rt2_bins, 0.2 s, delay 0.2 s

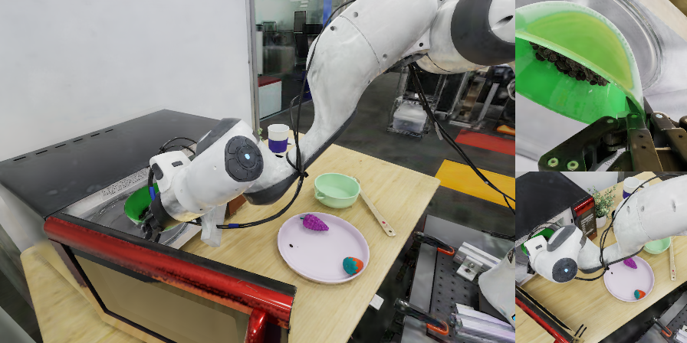R 721 396 158, 73 16 -66, -49 80 -35, 6. Camera 273 581 554, 50 -69 -53, -81 -58 0

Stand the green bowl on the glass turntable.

0 137 128 124 128 128 128 255
